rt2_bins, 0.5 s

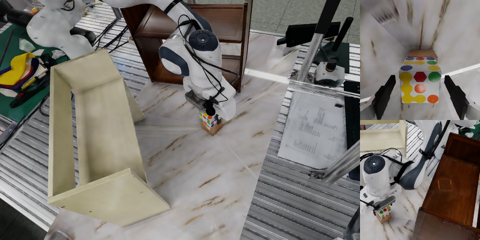R 643 -58 94, -1 -1 -100, 94 -34 -1, 84. Camera 857 -445 771, -38 40 -84, 88 45 -18

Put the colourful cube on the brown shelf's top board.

0 128 128 163 130 127 127 0
